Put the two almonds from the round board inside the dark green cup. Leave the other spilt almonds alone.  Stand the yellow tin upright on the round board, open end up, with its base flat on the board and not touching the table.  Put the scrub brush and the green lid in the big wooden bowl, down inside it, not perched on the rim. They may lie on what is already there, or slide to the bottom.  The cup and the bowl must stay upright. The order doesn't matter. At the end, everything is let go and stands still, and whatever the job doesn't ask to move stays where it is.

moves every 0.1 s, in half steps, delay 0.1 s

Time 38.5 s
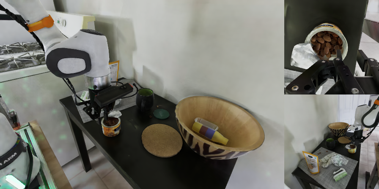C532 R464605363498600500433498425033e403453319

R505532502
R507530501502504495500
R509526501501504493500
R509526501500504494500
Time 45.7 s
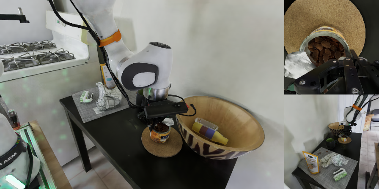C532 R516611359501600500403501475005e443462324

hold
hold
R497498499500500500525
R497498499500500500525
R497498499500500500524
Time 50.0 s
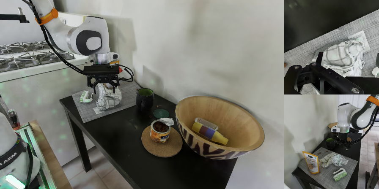C532 R457599406501600499401501487090e415455330

R444522558
R442524563502504504500
R441524566502506506500
R432528571502506506500
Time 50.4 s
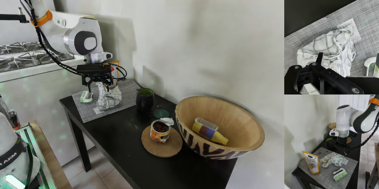C532 R448601413502600499401502489090e416456333

R443526560502504504500
R440528564502504504500
R436530565502506504500
R433532569502506504500
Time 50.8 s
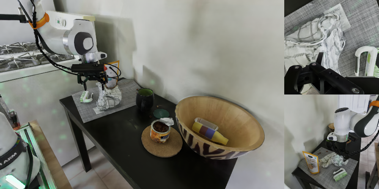C532 R439603420502600499400502491090e419458338

R443530560502506504500
R451532555502504504500
R461534547
R467534542
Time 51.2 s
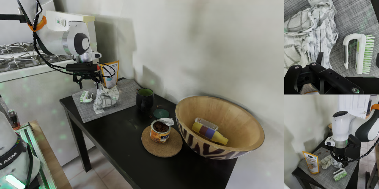C532 R431605428502600500400502493090e421460343

R470532538
R475530534
R478528531500502504500
R481526527
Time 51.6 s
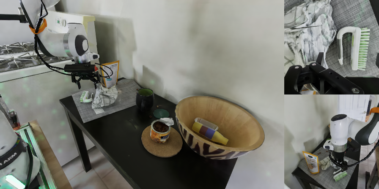C532 R427608431502600500400502494090e423462346

R482526525
R481528521
R479530522
R481530517
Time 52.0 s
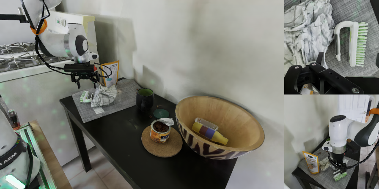C532 R425608434501600501400501494090e424463348

R486528512
R489526509
R490526508
R490526508
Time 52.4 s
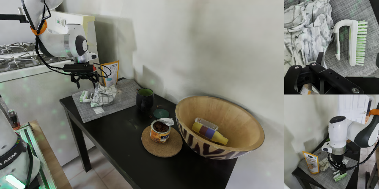C532 R424609435501600501400501494090e424464349

R490524508
R492524508
R495518504
R496516502
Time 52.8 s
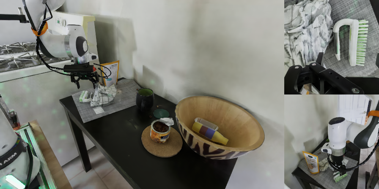C532 R423610436501600500400501494090e424464350

R496516502
R496514500
R496514500
R497514499
R497514499
R497514499
R497514499
R497514499
R497514499
R497514499
R497514499
R474510500499502503500
R455508501
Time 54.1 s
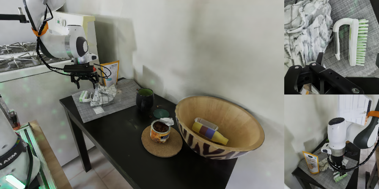C532 R423610436501600500400501494090e424465351

R441506503499504503500
R447504502
R453508502
R464510502500504500500
